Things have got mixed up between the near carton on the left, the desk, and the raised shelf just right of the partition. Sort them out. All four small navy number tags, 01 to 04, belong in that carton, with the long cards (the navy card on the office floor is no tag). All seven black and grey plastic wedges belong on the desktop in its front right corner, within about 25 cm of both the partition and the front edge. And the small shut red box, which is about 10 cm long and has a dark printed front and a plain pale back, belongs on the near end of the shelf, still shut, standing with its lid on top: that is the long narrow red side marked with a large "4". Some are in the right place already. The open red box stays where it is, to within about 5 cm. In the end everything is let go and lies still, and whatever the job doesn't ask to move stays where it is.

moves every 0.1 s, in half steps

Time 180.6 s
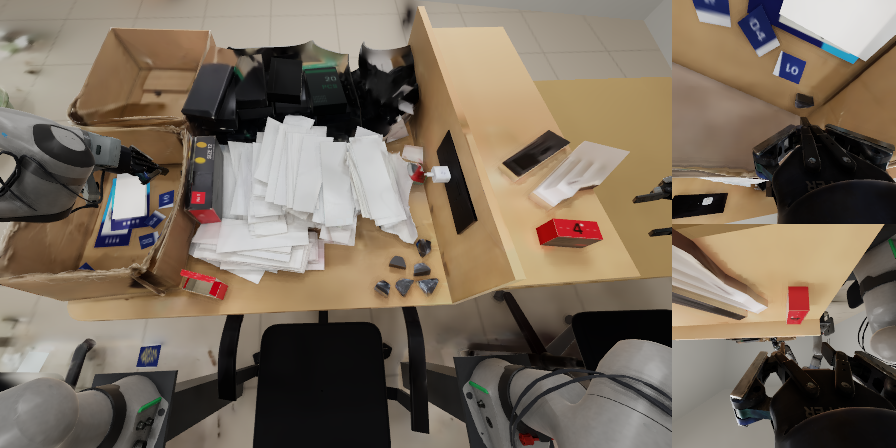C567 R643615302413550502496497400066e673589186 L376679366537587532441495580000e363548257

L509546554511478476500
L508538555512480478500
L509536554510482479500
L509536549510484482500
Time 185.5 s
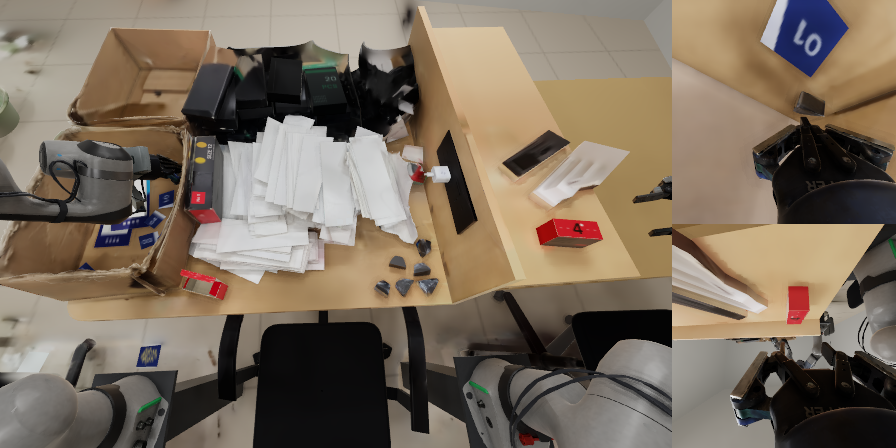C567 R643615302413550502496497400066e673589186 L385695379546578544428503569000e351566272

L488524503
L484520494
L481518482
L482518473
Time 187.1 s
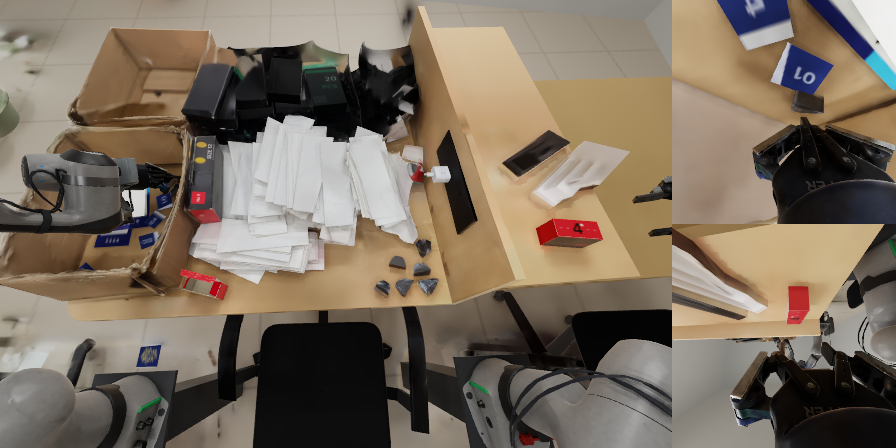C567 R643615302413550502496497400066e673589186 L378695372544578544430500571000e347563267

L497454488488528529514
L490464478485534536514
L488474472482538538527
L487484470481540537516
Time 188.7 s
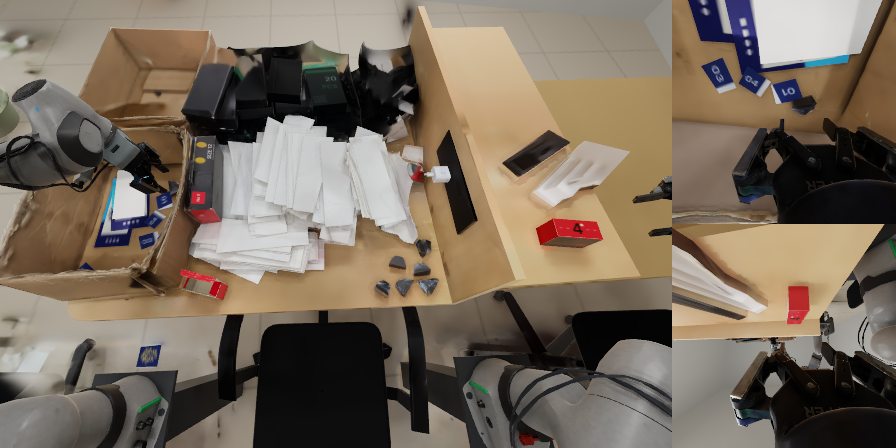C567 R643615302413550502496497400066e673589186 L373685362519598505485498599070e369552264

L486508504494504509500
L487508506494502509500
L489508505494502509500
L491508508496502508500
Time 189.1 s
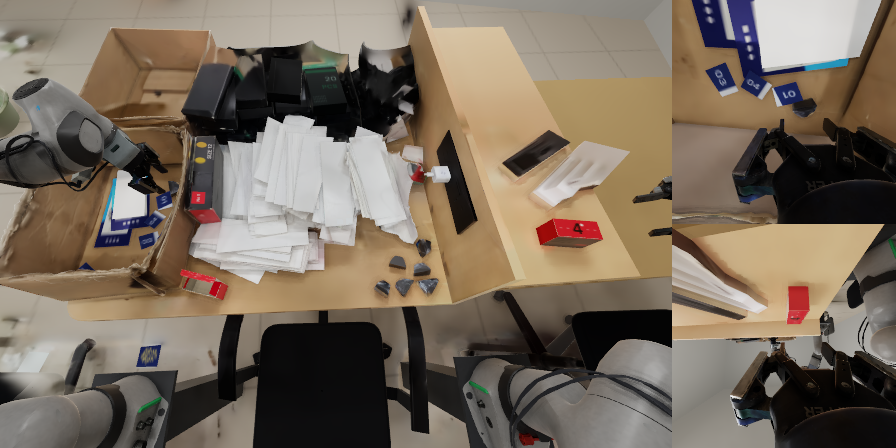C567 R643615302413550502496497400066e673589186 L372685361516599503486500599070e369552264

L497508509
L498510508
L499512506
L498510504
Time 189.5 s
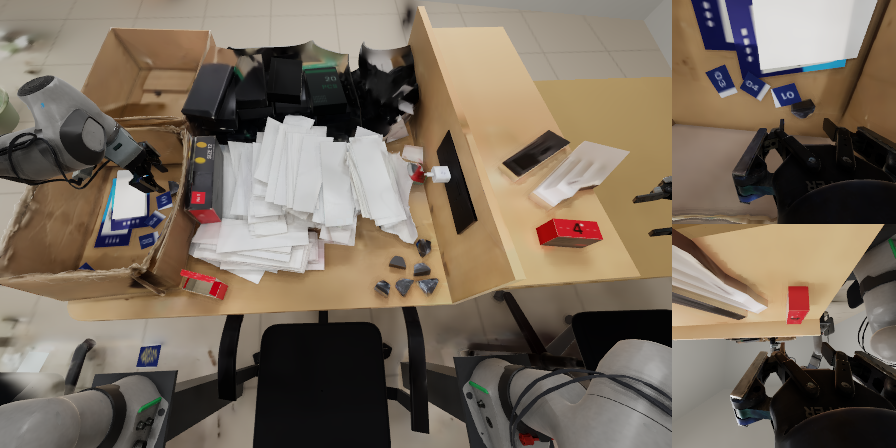C567 R643615302413550502496497400066e673589186 L372686362514599502486500599070e370552265

L499506503
hold
hold
hold
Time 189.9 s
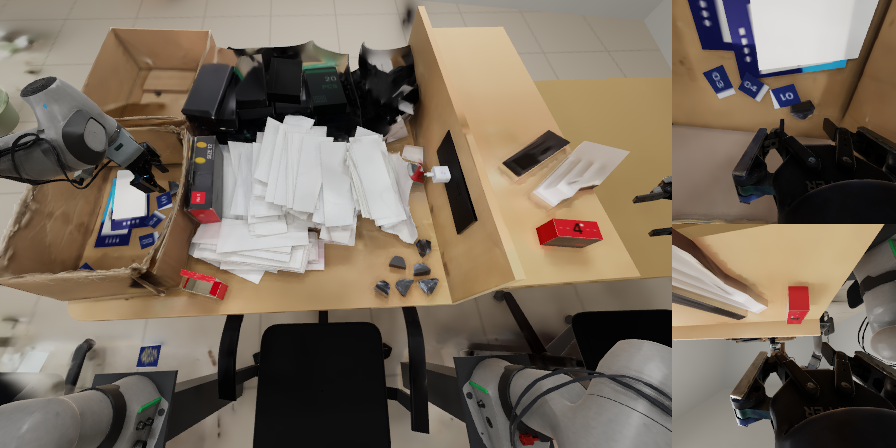C567 R643615302413550502496497400066e673589186 L372687363514599501486501599070e370553266

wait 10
L497508502499484503500
L494520506498468508500
L496536508498470508500
L498550508500478507500
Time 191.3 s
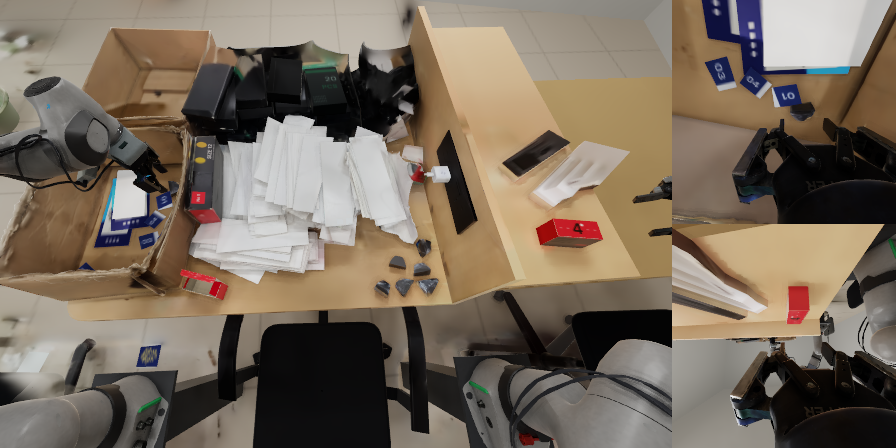C567 R643615302413550502496497400066e673589186 L372687363512599501474502597070e370554266

L498558508502486506500
L496558508501490504500
L493548507502494503500
L493540507
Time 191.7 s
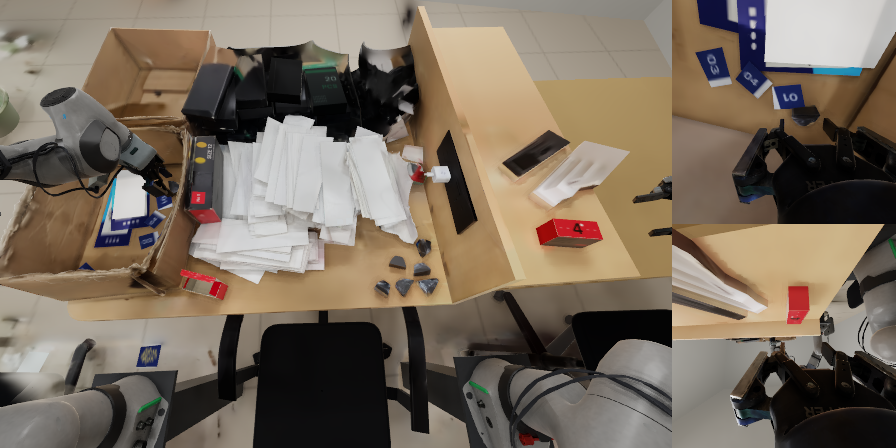C567 R643615302413550502496497400066e673589186 L372693363511599501470502595070e371556269

L494534509
L494532509
L495534511
L497536509
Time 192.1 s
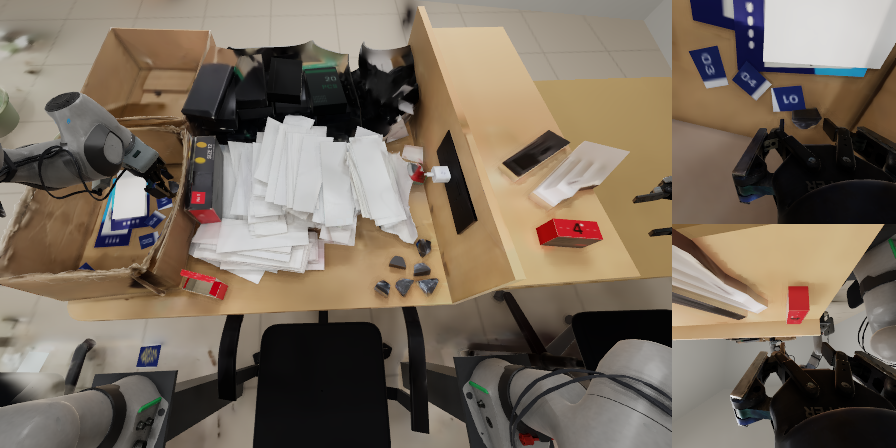C567 R643615302413550502496497400066e673589186 L372696363511599502470502595070e371557270

L497532509
L495526511
L495520511
L493516512502498503460
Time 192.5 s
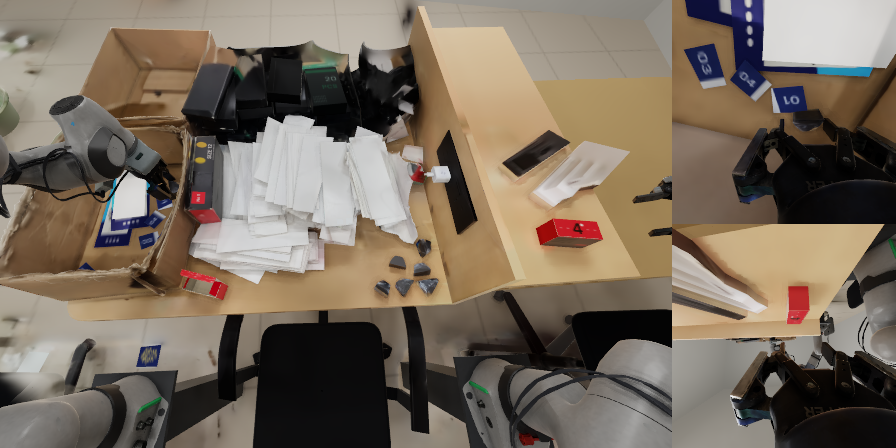C567 R643615302413550502496497400066e673589186 L372698363511599502470502595069e371558271

L493516512502498503460
L493516512502498503460
L495514511501500502460
L496512508501500502460
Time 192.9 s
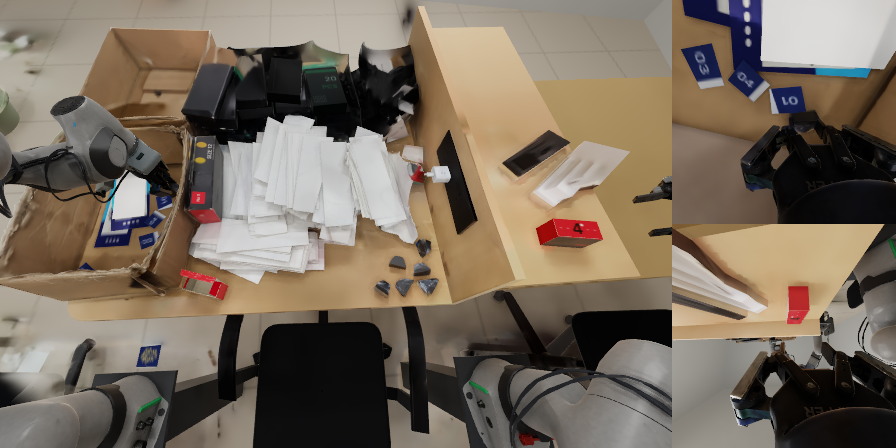C567 R643615302413550502496497400066e673589186 L372698363510599502469501595041e371558271

L497512507501500502460
L496512505501500502460
L498512504
L497512502
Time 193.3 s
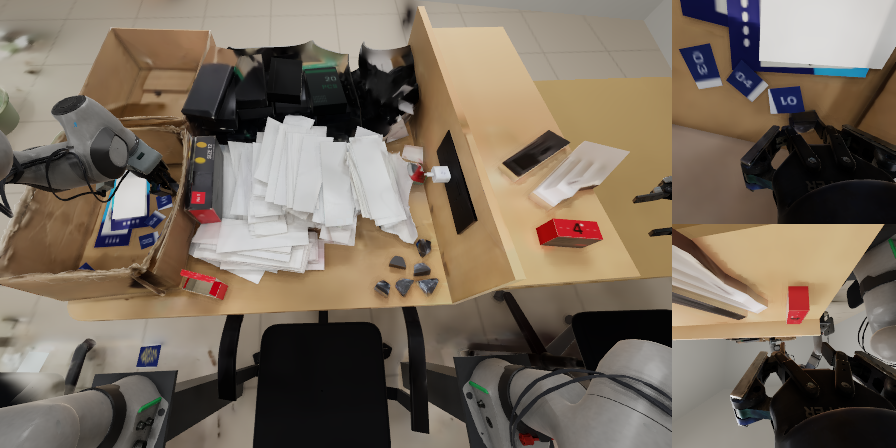C567 R643615302413550502496497400066e673589186 L372698364509600503469500595041e372558271

L497512502
L497512502
L497512502
L497512502
L497512502
L497512502
L497512502
L497512502
L497512502
L497512502
L497500502
L496488501
L493462500
L492434498
L489396495
L490366485
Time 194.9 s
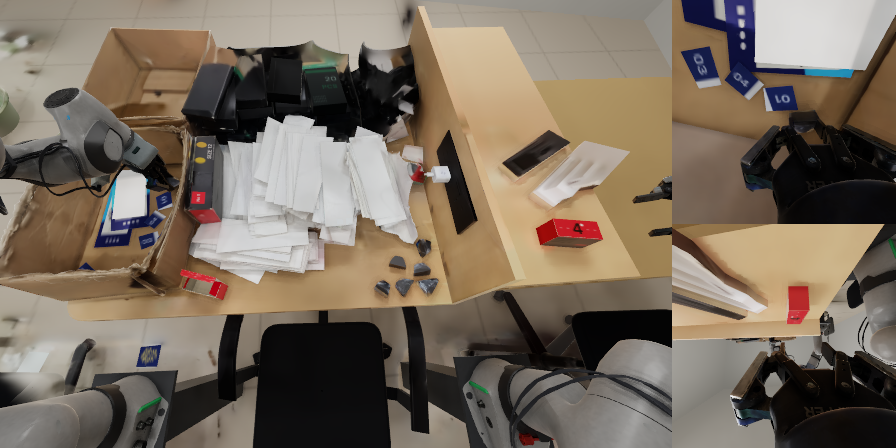C567 R643615302413550502496497400066e673589186 L371692366509600504469499595041e372556269

L487346477
L487338473
L490380471
L493426471
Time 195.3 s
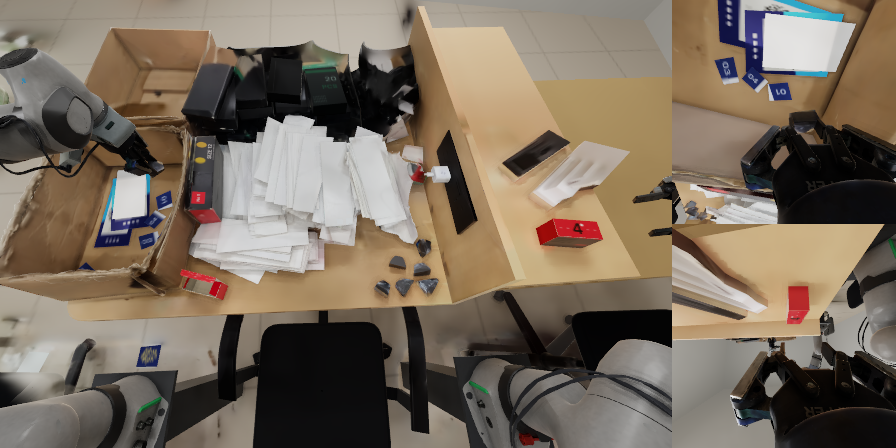C567 R643615302413550502496497400066e673589186 L369672367508600505469498595041e373549261

L497468473
L498492472
L499498477
L501494483
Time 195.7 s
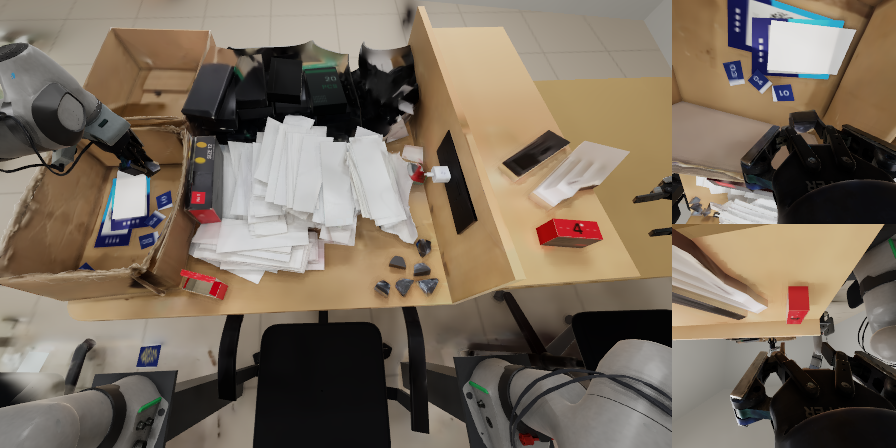C567 R643615302413550502496497400066e673589186 L368671364509600503469500595041e373548259

L504490488
L506488494
L505490497
L502494499
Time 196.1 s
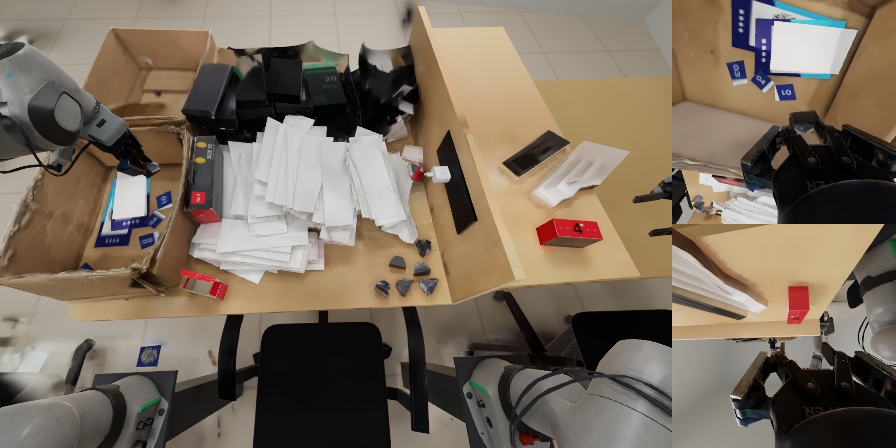C567 R643615302413550502496497400066e673589186 L369670363509600503469500595041e373547258

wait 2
L499504503
L499504503
L499502503
L499502503
L499502503
L499502503
L499502503
L499502503
L499502503
L499502503
L499502503
L499502503
L499502503
L508476487499492498490
L517448472501482497490
L532414450499470496490
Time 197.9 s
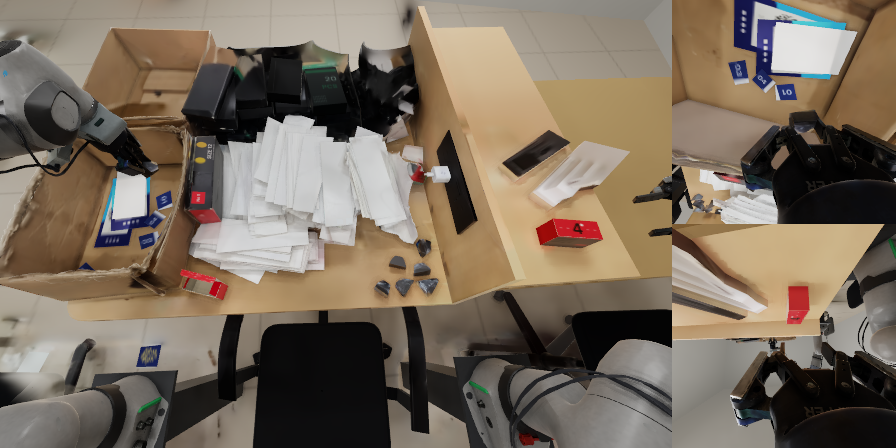C567 R643615302413550502496497400066e673589186 L369668362509600503467500594041e374545255

L547384430499460496490
L569376412499454496490
L585378400499450496490
L595408404499454496490
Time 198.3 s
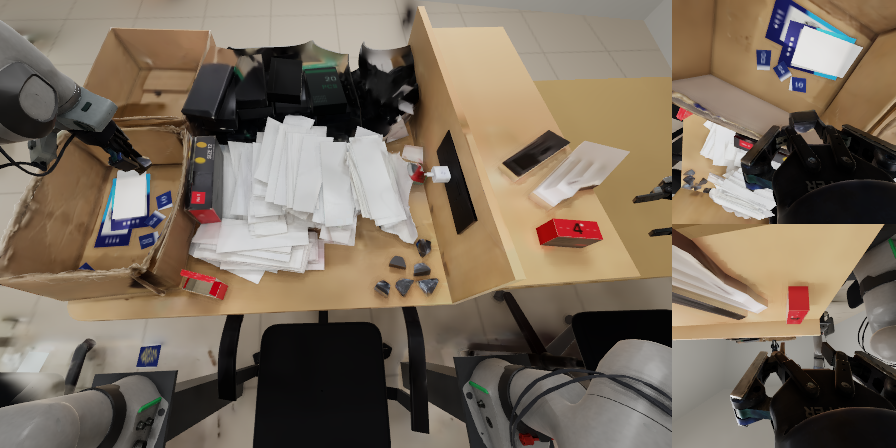C567 R643615302413550502496497400066e673589186 L377651354508600504449501586041e377539242

L597438412498458494490
L595460423498462494490
L596480432500464493490
L597488440500466493490
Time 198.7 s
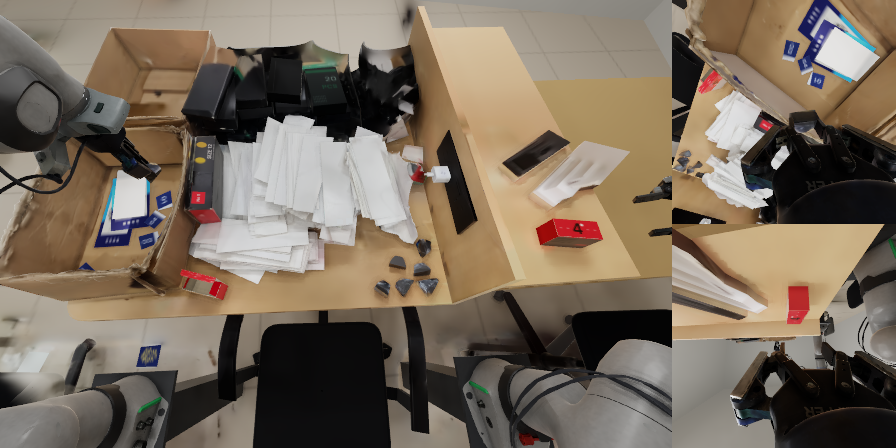C567 R643615302413550502496497400066e673589186 L389646344507600504436501577041e381535230

L600492444501468494490
L600494448503468493490
L599496451504468495490
L598498452504468495490
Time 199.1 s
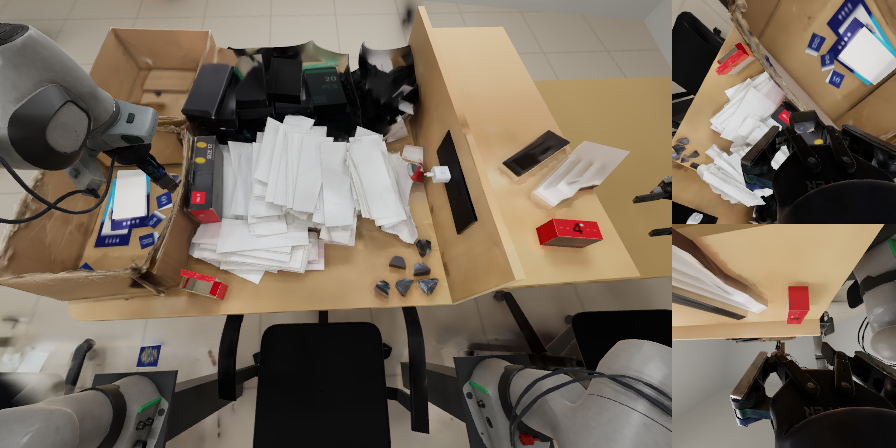C567 R643615302413550502496497400066e673589186 L403646337506600503427502569041e384534226

L596500453504470495490
L597502455506470494490
L596502456506470494490
L596502456506470494490
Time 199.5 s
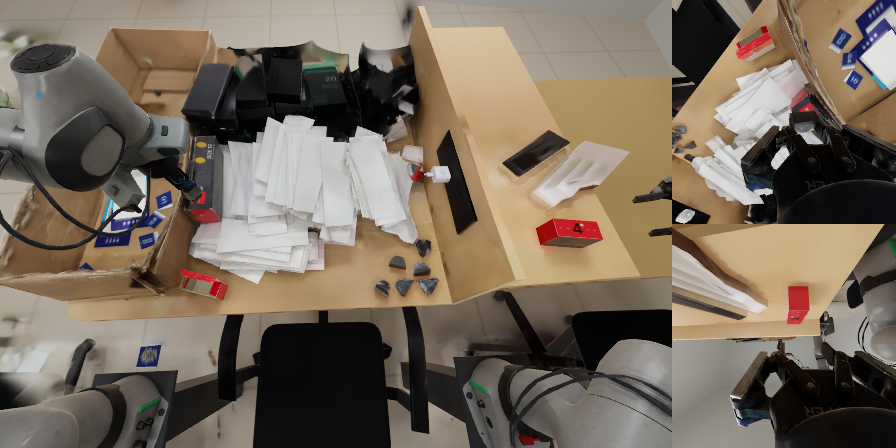C567 R643615302413550502496497400066e673589186 L417649331505600504420501560041e387534223

L596502456504470495490
L596504456504470495490
L594504457504470495490
L594506457504472495490
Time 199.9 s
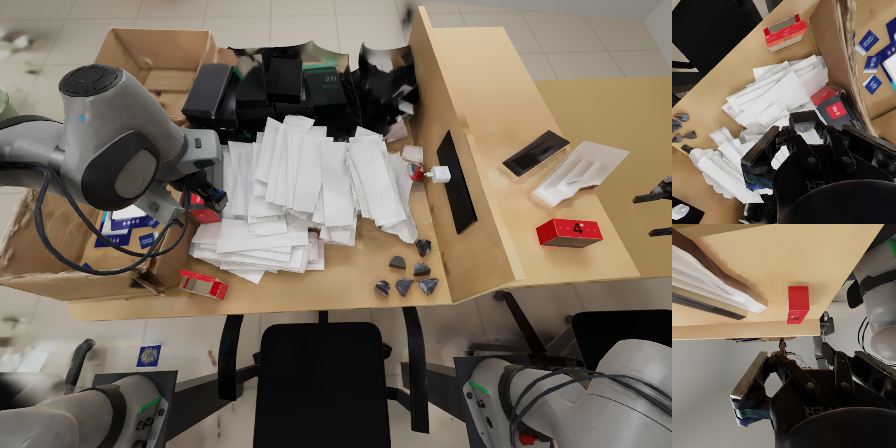C567 R643615302413550502496497400066e673589186 L431651325504600505414501551041e389534222

L592508461504472495490
L593510463504472495490
L593512467505472497490
L594516469505472497490
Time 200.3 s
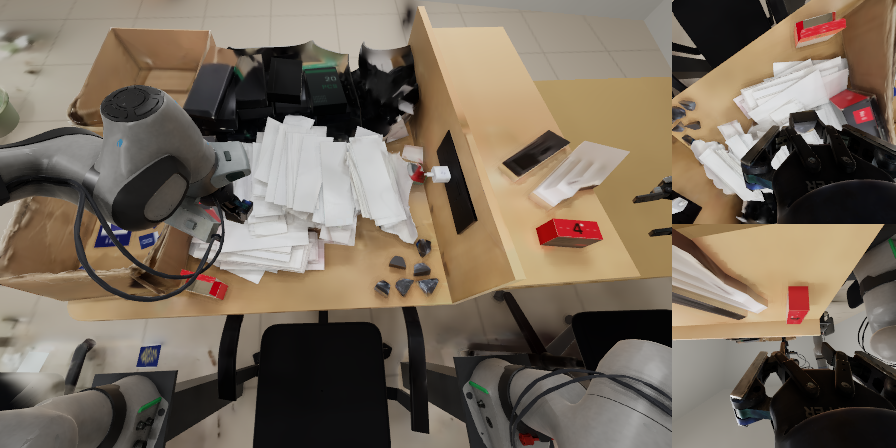C567 R643615302413550502496497400066e673589186 L444652319504600506409501540041e391535221

L595520473503474498490
L596522475502474496490
L598522478502474496490
L603522482502474496490
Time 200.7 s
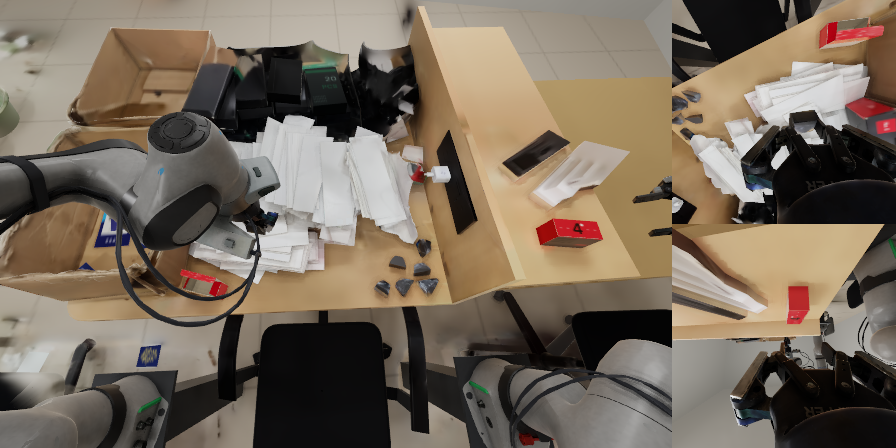C567 R643615302413550502496497400066e673589186 L456656313502600508405499530041e393535223

L609520483499474496490
L610520482499476496490
L610520482498476494490
L612522481498476494490
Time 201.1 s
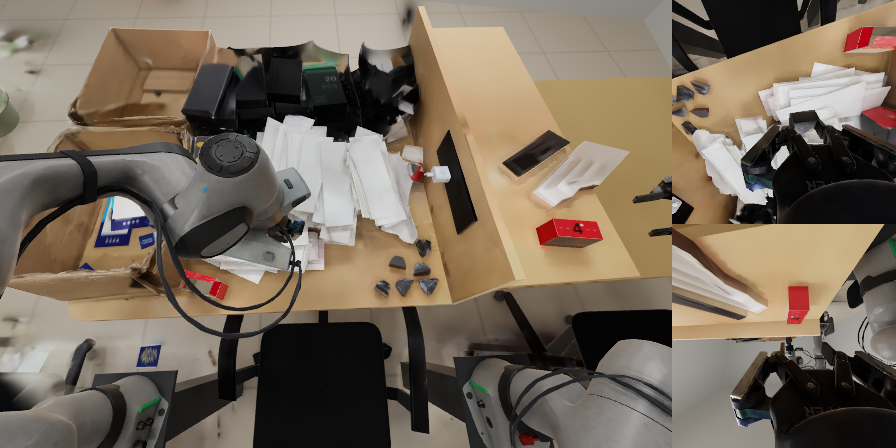C567 R643615302413550502496497400066e673589186 L469659309500600509402499521041e394537230

L611522479498474494490
L610524475499474496490e532526563
L609524473499474496490e539528558
L606526471499476498490
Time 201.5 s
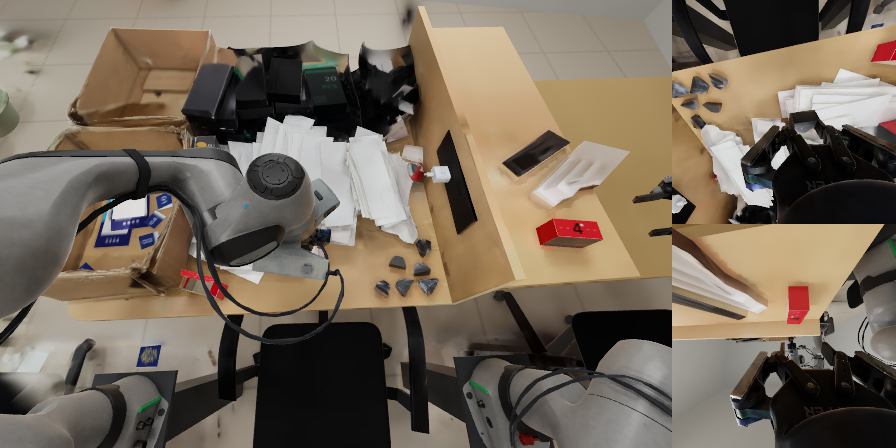C567 R643615302413550502496497400066e673589186 L483662304501600510401500510041e398539238

L602526473499476498490
L600528477497474499490
L597530479497474499490
L598532485498474501490
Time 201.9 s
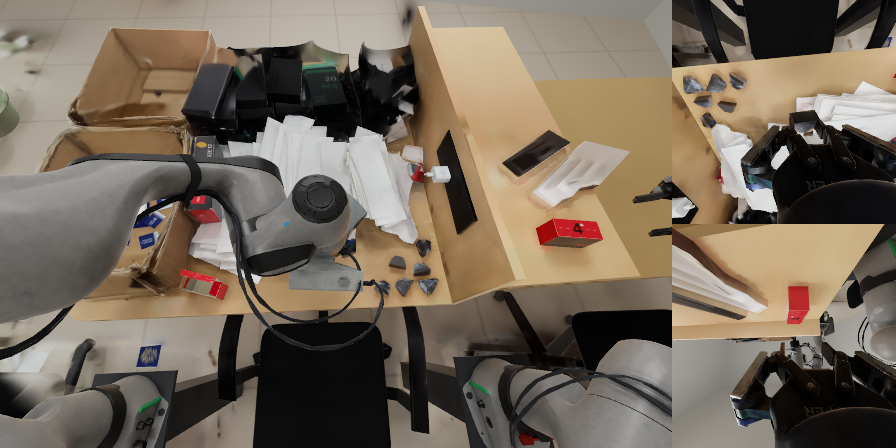C567 R643615302413550502496497400066e673589186 L497666298501600509400501501041e404544245

L600536489498474501490
L602536490499474503490
L605540503501474502490
L605542514501474502490
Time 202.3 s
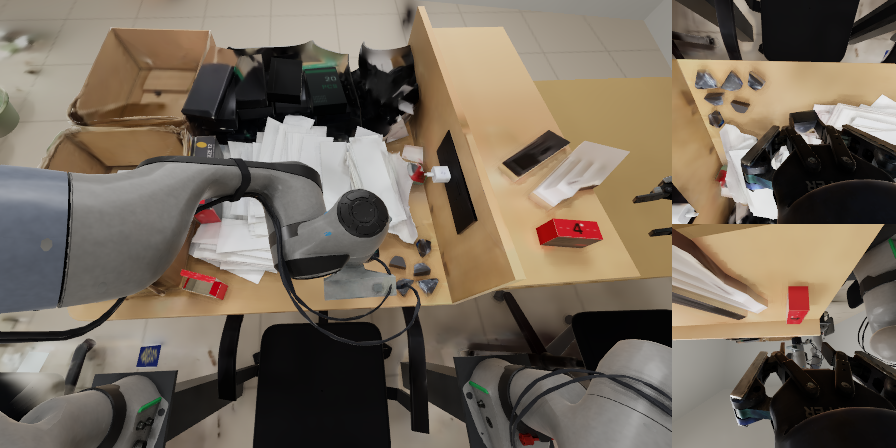C567 R643615302413550502496497400066e673589186 L508670296500600510400501492041e411549250

L604544523501474502490
L598548536499474503490
L594550548501476502490
L591552555501476502490
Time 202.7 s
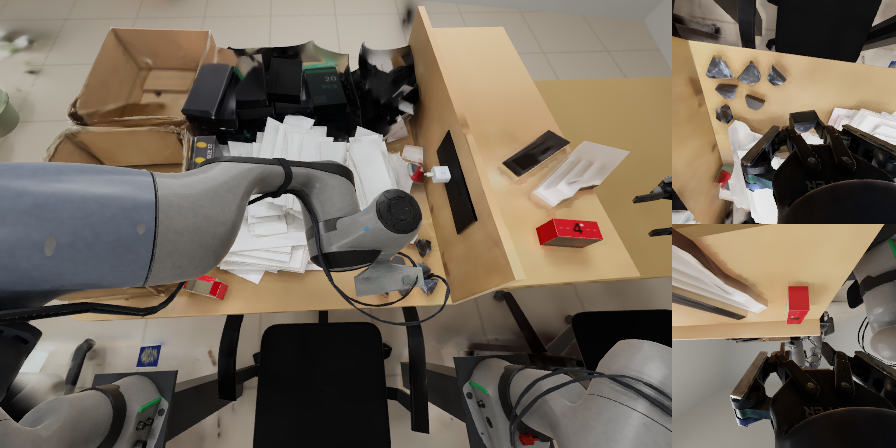C567 R643615302413550502496497400066e673589186 L522676300499600509402501481041e421560257

L584560557501478502490
L578566556502480503490
L571568554502482503490
L554552538502486503490
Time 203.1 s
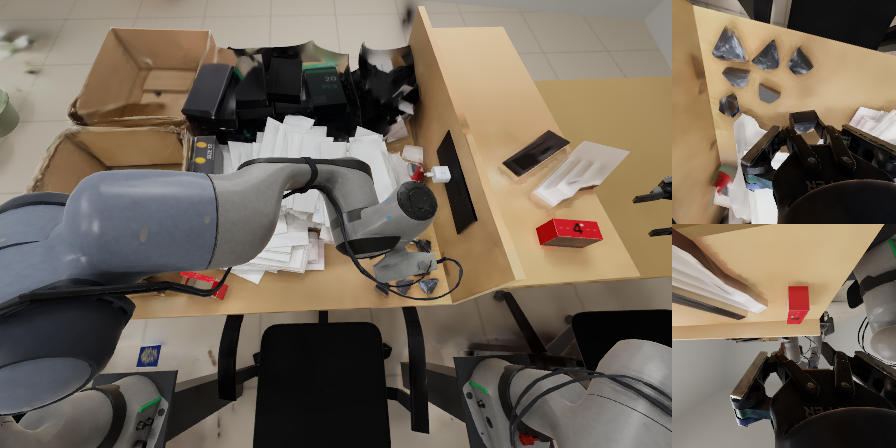C567 R643615302413550502496497400066e673589186 L530683307498600509403500475041e429571261

L541552526504488502490
L530548516504490502490
L524546511504492502490
L522542507504492502490
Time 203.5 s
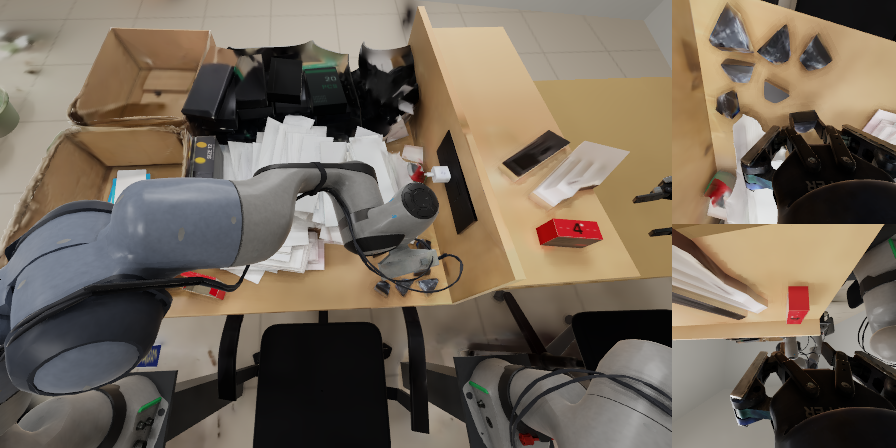C567 R643615302413550502496497400066e673589186 L534691311498600508404500472041e433579264

L521534506504492502490
L518530505506494501490
L517526503506494501490
L516526502506494501490
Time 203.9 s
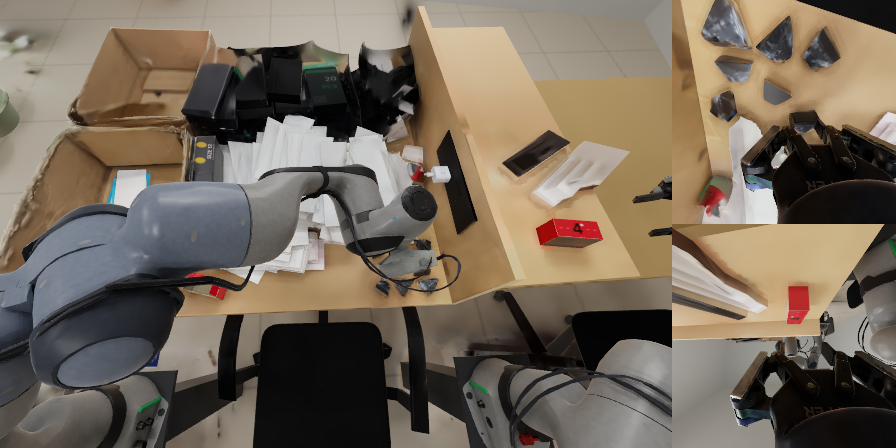C567 R643615302413550502496497400066e673589186 L534694311497600508404499471041e434582264

L517526501504494499490
L517528501504494499490
L518526502506496498490e523518485
L518520502506496498490e523516485
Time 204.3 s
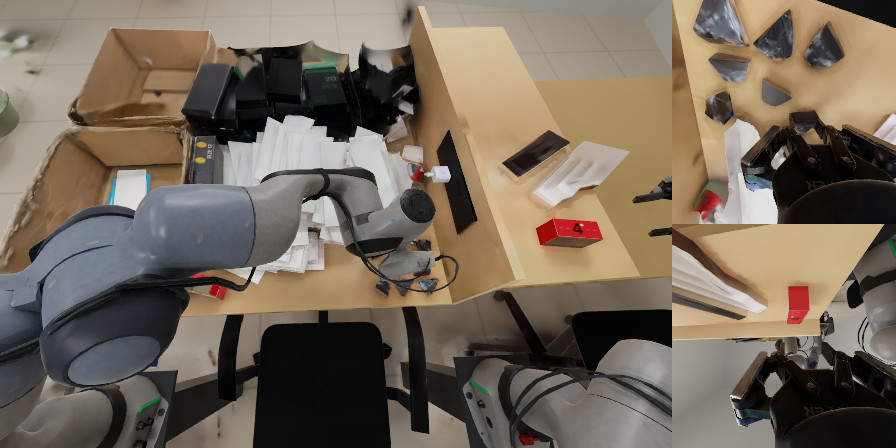C567 R643615302413550502496497400066e673589186 L534697312496600508404499471041e435583264

L519514500504496499490
L520508494
L520506494502494499490
L518508495501494497517
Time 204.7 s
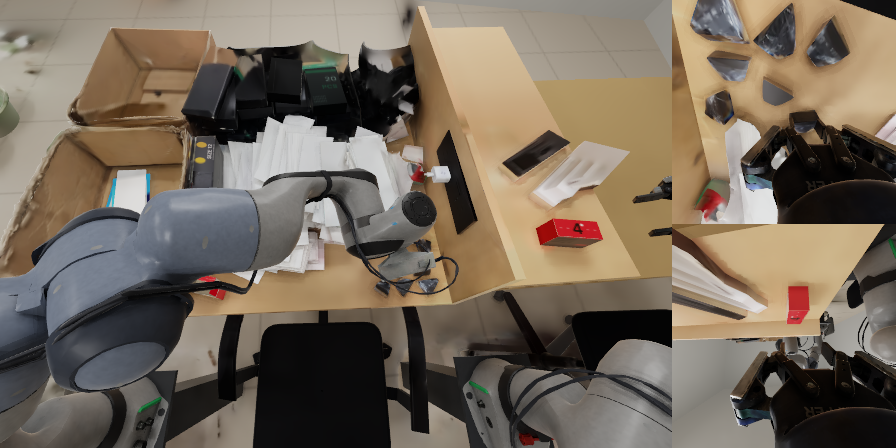C567 R643615302413550502496497400066e673589186 L534698312496599510404499471041e436583263

L516508495501494497517
L513508494499496498517
L507504496499498498512
hold
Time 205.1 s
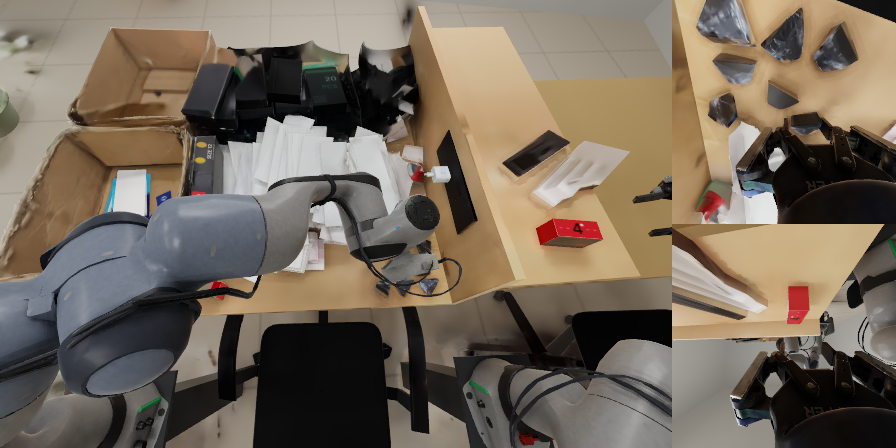C567 R643615302413550502496497400066e673589186 L536699311497599510405500470058e438585262

hold
hold
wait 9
L497470499
L499442498
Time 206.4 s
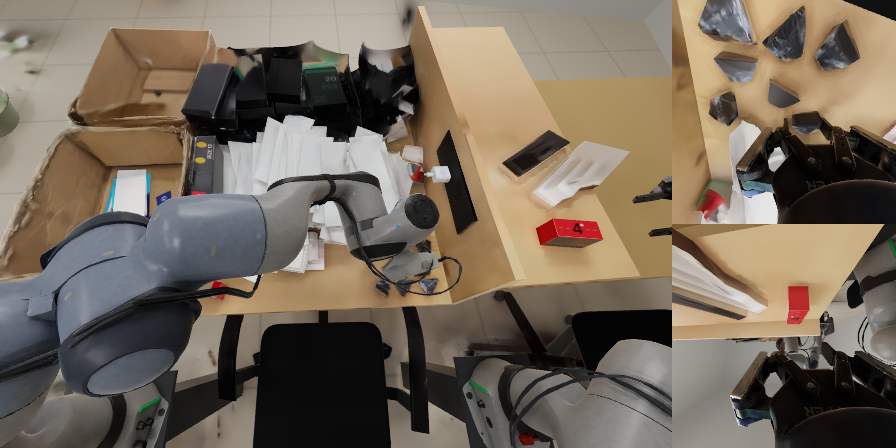C567 R643615302413550502496497400066e673589186 L537698312497599510405501469058e437584262

L498398497
L494364494
L487342492
L483336492499504506500
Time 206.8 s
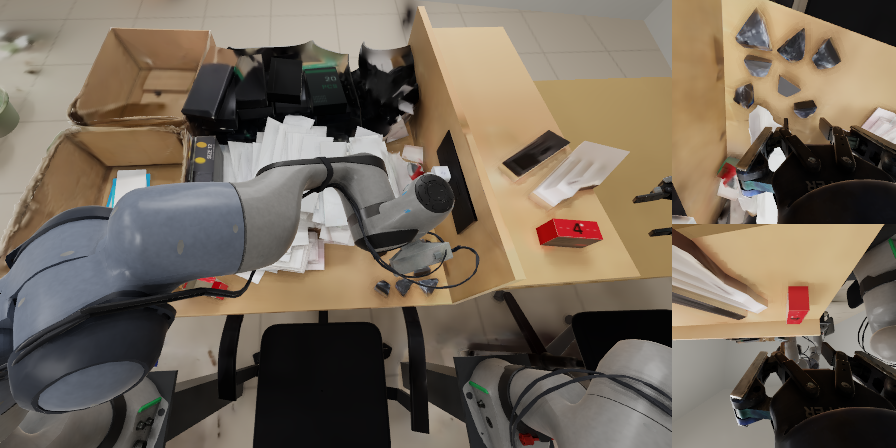C567 R643615302413550502496497400066e673589186 L538680312499599511405503467058e435577260

L482384490499504506500
L483436492497504507500
L485482491496504505500
L487508492496504505500
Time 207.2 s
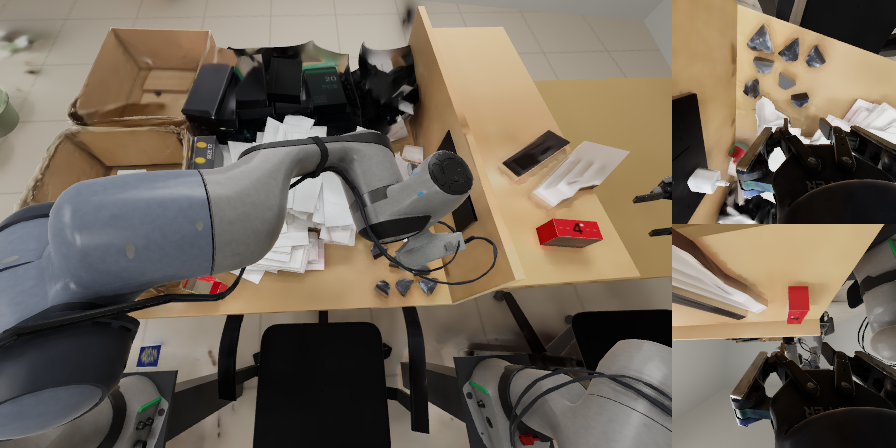C567 R643615302413550502496497400066e673589186 L537667312498599512406502467058e432571258

L488512493496504505500
L491508494496504505500
L492504496497504502500
L498500497
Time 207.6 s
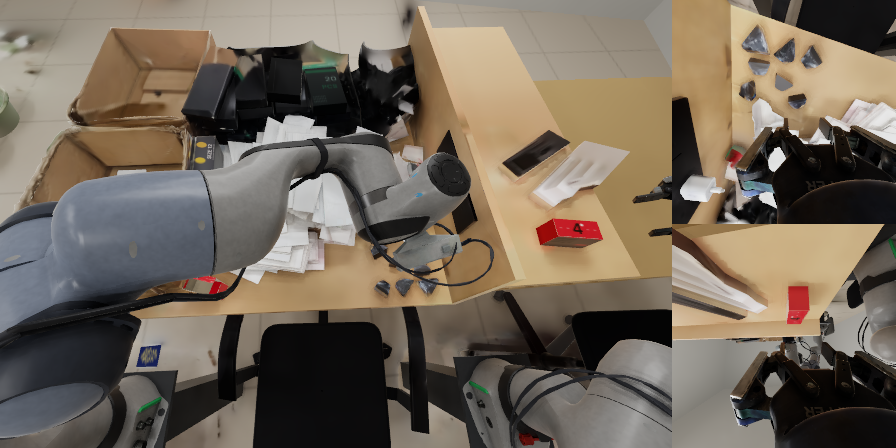C567 R643615302413550502496497400066e673589186 L536669312497599511405500469058e432571258

hold
hold
hold
hold
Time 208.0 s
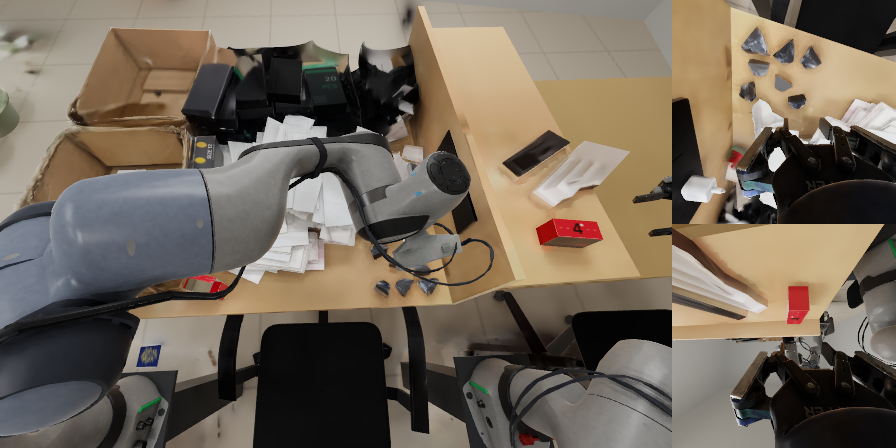C567 R643615302413550502496497400066e673589186 L536668311497599510405500469058e432571258

hold
hold
hold
hold
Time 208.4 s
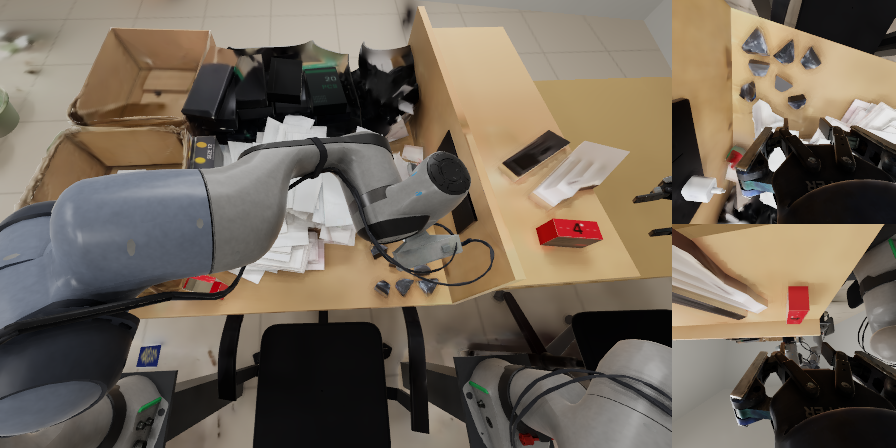C567 R643615302413550502496497400066e673589186 L536668311497599510405500469058e432571258

hold
hold
hold
hold
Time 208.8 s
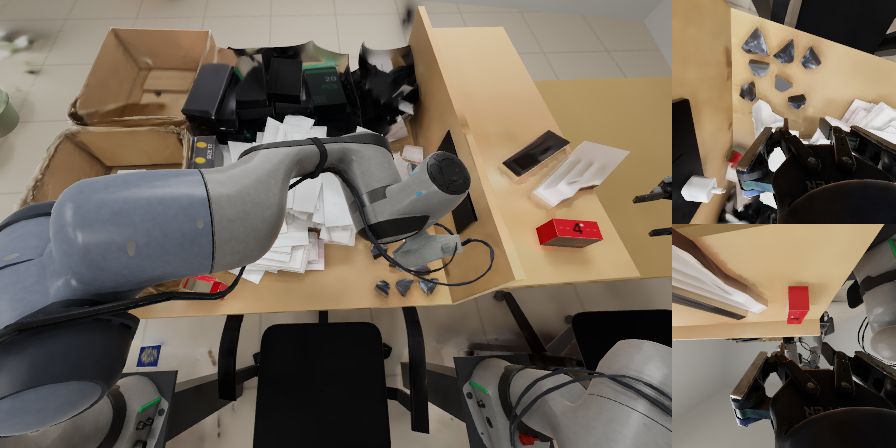C567 R643615302413550502496497400066e673589186 L536668311497599510405500469058e432571258

hold
hold
hold
hold
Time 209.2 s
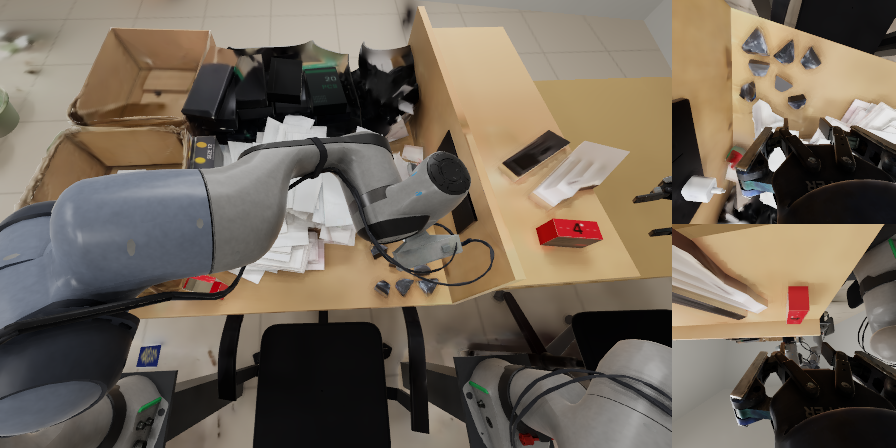C567 R643615302413550502496497400066e673589186 L536668311497599510405500469058e432571258

done
